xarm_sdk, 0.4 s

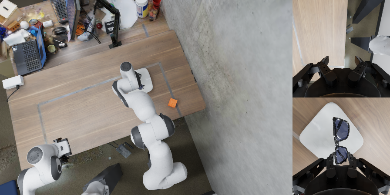R 674 -252 74, 0 0 -100, -70 72 0, 42. L 335 257 302, 1 0 -100, -100 -2 -1, 85. Camera 240 -221 1477, 19 -7 -98, -34 -94 0
right.set_servo_cartesian([674.3, -252.0, 74.0, -179.7, -0.1, -135.7])
right.set_gripper_position(423)
left.set_servo_cartesian([334.6, 257.2, 301.7, -179.5, 0.2, -88.8])
left.set_gripper_position(849)

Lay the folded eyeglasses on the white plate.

right.set_servo_cartesian([692.7, -274.9, 56.2, -180.2, 0.0, -135.4])
right.set_gripper_position(26)
